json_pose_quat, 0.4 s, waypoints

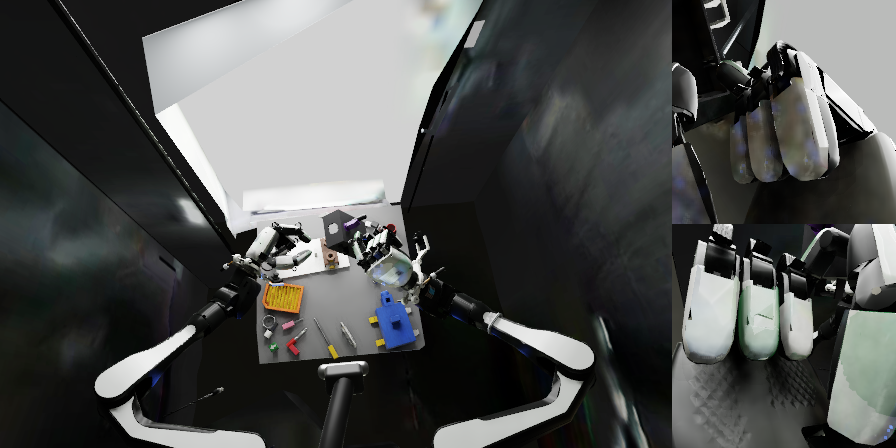R 449 -51 318, 43 74 -52, 3 -59 -81, 11, tips 48 86 67, 52 52 73, 23 78 2, 36 76 -13, 48 75 -28. L 455 85 260, 4 -97 24, 100 5 5, 16, tips 30 -96 63, 34 -58 69, 9 -85 -1, 27 -83 -16, 40 -82 -29. Camera 74 8 1189, 43 0 -90, -4 -100 -2
{"right": {"position": [0.449, -0.051, 0.318], "rotation": [0.445, -0.868, 0.084, -0.203], "gripper": 0.011, "thumb": [0.048, 0.086, 0.067], "index": [0.052, 0.052, 0.073], "middle": [0.023, 0.078, 0.002], "ring": [0.036, 0.076, -0.013], "little": [0.048, 0.075, -0.028]}, "left": {"position": [0.455, 0.085, 0.260], "rotation": [0.581, 0.439, 0.435, -0.530], "gripper": 0.016, "thumb": [0.030, -0.096, 0.063], "index": [0.034, -0.058, 0.069], "middle": [0.009, -0.085, -0.001], "ring": [0.027, -0.083, -0.016], "little": [0.040, -0.082, -0.029]}}

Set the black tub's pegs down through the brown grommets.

{"right": {"position": [0.467, -0.019, 0.319], "rotation": [0.511, -0.827, 0.099, -0.211], "gripper": 0.000}, "left": {"position": [0.455, 0.064, 0.265], "rotation": [0.611, 0.389, 0.398, -0.564], "gripper": 0.014}}
